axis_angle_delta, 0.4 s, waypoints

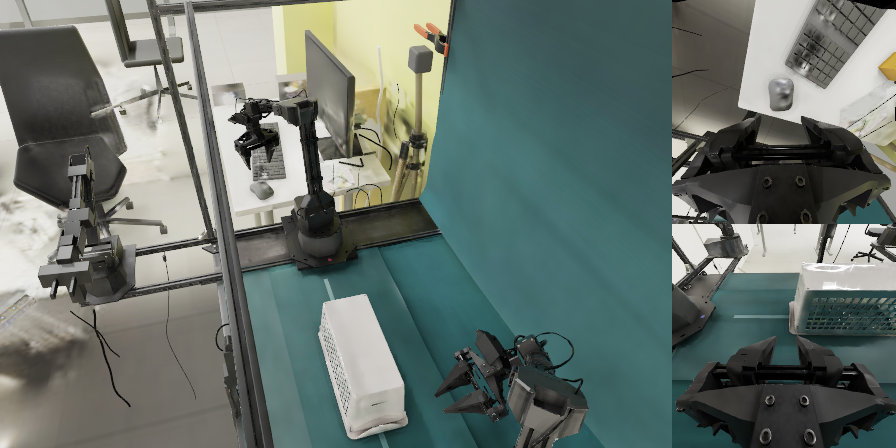R 108 -147 80, -90 -1 -43, 0 100 -2, 33. L -119 846 102, 0 -1 -100, 93 37 -1, 71. Camera -261 -604 1009, 22 74 -64, 96 -28 0

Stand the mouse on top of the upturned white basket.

right position: 0.1 0.1 1.0; rotation: 0.83 -0.51 0.22 1.2; gripper: 3.3
left position: -0.2 1.1 -0.8; rotation: -0.29 0.58 -0.76 1.0; gripper: 7.2
